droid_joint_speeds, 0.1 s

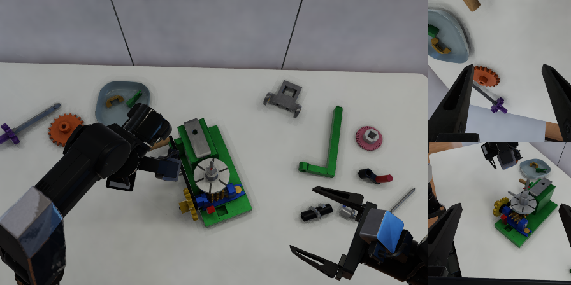R joints 21 61 -58 13 43 -11, 188 -138 303, 41 88 -23, 90 -43 -1, 96. L joints -35 116 -116 78 22 65, 333 192 131, 31 17 -93, -95 15 -29, 69. Camera 71 4 894, 38 1 -93, 3 -100 0

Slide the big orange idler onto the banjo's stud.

[0.00, 0.00, 0.00, 0.00, 0.00, 0.00, 0.00, 0.42, 0.07, -0.10, -0.03, -0.03, 0.84, 0.29]
